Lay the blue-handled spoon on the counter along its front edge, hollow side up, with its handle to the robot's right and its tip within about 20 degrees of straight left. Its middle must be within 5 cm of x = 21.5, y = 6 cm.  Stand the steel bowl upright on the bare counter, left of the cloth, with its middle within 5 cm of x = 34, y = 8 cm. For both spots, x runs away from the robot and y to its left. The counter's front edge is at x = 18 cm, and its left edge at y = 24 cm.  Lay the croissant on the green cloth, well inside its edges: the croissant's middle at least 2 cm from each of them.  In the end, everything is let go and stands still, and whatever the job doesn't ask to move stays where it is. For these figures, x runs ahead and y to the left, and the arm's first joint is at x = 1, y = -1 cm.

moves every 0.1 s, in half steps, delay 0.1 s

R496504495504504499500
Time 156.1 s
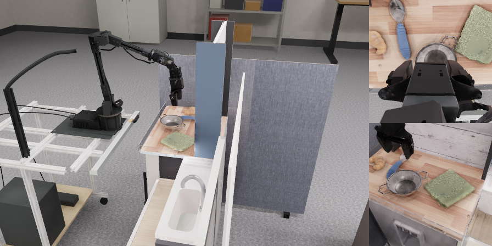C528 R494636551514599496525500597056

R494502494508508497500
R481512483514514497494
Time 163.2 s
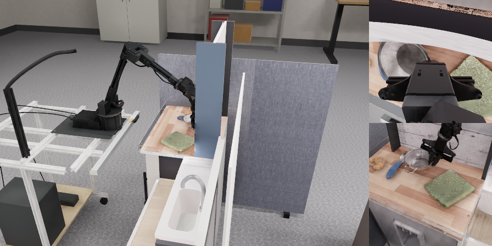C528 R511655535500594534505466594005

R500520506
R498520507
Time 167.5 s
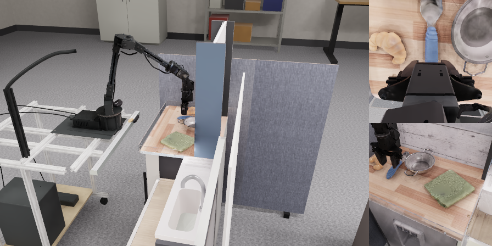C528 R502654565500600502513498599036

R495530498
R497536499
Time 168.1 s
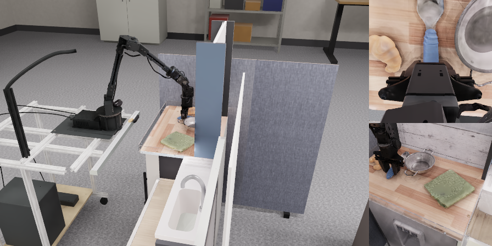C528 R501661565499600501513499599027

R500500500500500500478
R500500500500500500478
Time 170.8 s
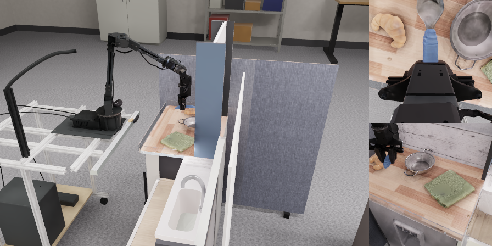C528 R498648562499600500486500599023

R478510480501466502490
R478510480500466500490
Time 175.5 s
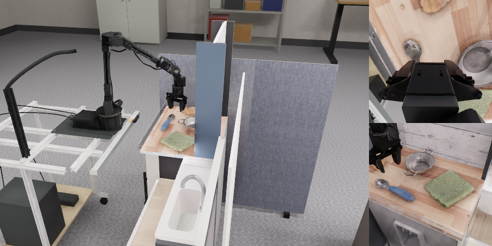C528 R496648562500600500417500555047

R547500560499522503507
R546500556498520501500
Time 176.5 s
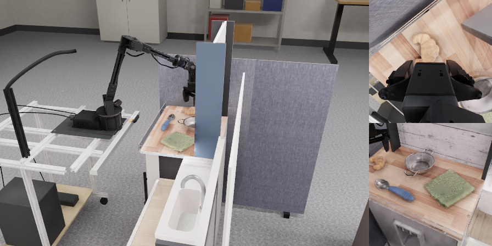C528 R510650578500600500433500574053

R504508505
R503510503500502500500
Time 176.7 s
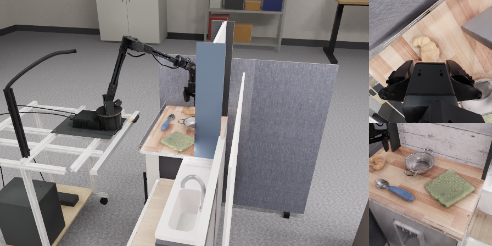C528 R510651579499600500433500574053

R503512503
R503510503
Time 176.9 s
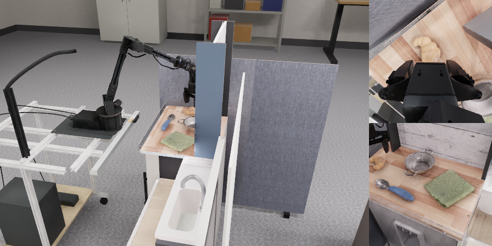C528 R510652579499600499433500574053

R503504503
R501500504
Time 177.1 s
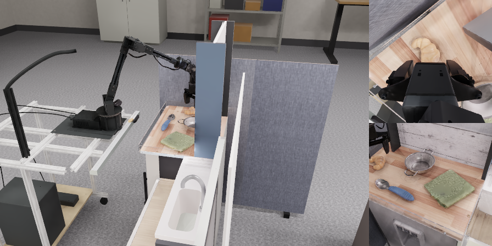C528 R510653579498600499433499575053

hold
R503498503
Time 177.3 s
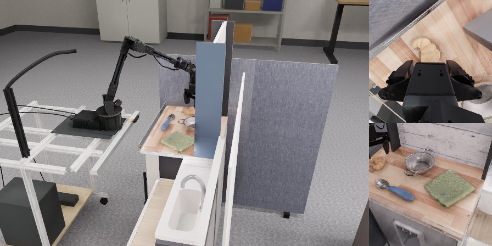C528 R510653579498600499433499575053

hold
R501510502
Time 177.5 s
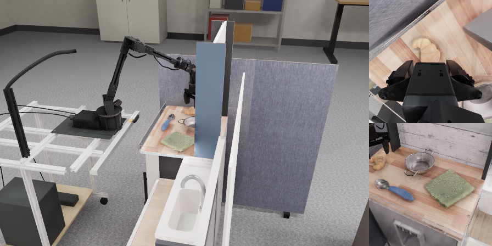C528 R510653579498600499434499575053

R501520502
R501532502
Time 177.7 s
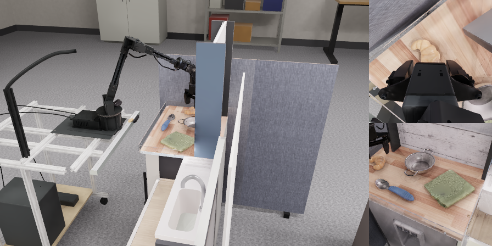C528 R511654579499600500434500575053

R498542501
R494536500499500503495
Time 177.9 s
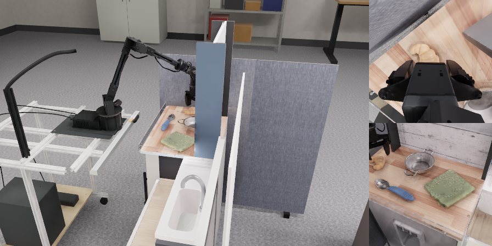C528 R512656580501600500434501575053

R494528500499500503495
R496514499499500503460
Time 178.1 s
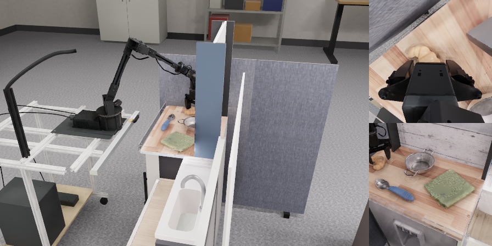C528 R511660580500600499434501575050

R496506499499500503460
R496504499499500503465
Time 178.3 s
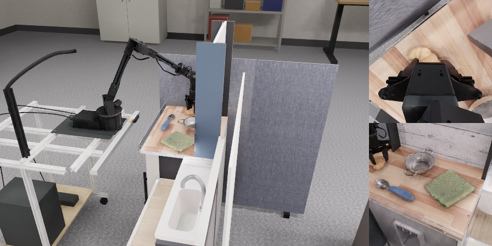C528 R511661580500600499434501575031

R497502499501500502470
R497502497499500503471
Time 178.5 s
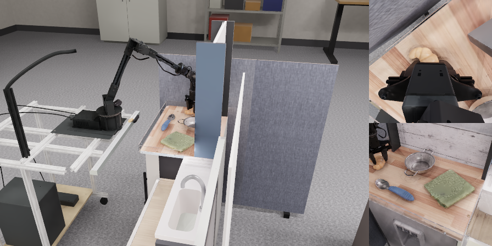C528 R511661580500600499434501575031

R495502498499500503471
R496488499
R497472499
R499436498
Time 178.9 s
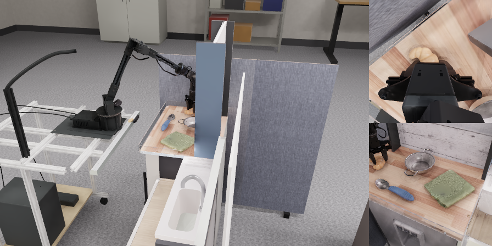C528 R510660580498600499434500575030

R503408497
R507418489502500493490
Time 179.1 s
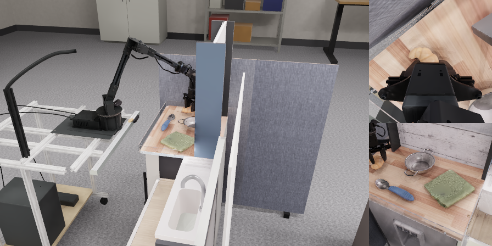C528 R509656579495600498434498575030

R505444479502502493490
R503472484
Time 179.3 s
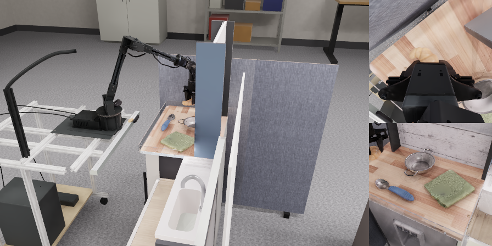C528 R509649579497600499434499575030

R505484490
R504488494
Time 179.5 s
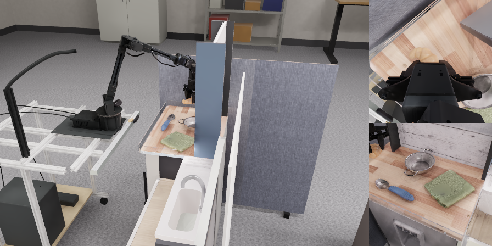C528 R509647578498600499435499576030

R502490495
R502490495
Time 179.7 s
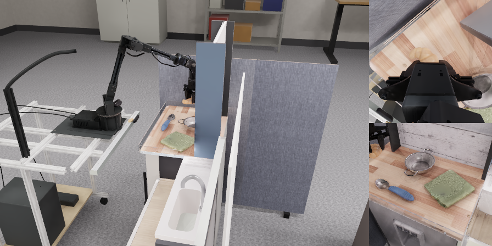C528 R509647578497600499435499576030

R503492497
R504496499
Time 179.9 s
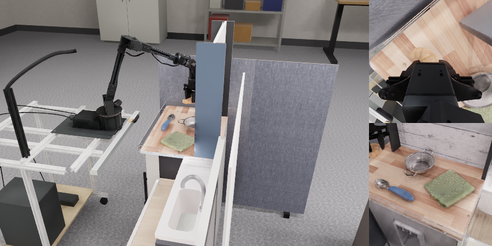C528 R509647578498600499435499576030

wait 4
R498498488
R494500477
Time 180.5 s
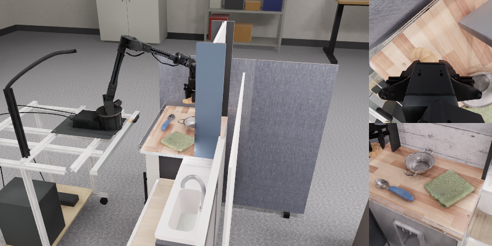C528 R510646578498600500434499575030

R489504451
R484506431
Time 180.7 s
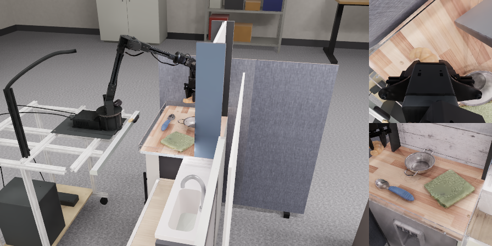C528 R509645575499600500434499575030

R485506442
R489504440
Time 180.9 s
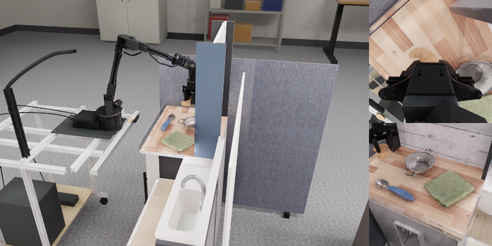C528 R508646569497600500434499575030

R486506433
R482508428
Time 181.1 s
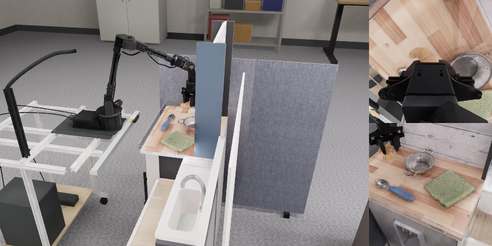C528 R506646561497600500433498574030

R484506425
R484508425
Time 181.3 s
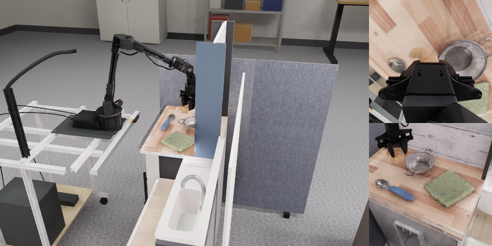C528 R505646556498600500433498575030

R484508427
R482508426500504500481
